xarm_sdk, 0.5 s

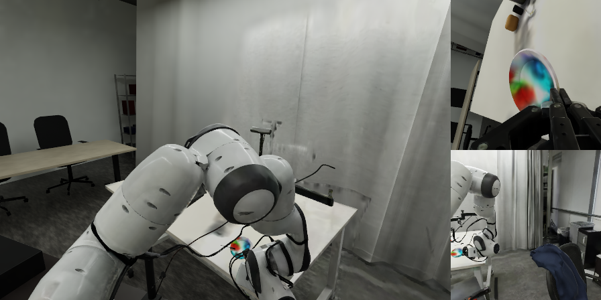R 525 -167 73, 81 50 -30, -3 -48 -88, 4. Camera -262 -370 722, 91 34 -25, 35 -94 0
arm.set_servo_cartesian([524.9, -166.9, 73.5, -108.8, -21.9, -50.9])
arm.set_gripper_position(42)

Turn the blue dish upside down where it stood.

arm.set_servo_cartesian([523.3, -165.3, 90.9, -131.1, -66.6, -19.2])
arm.set_gripper_position(0)
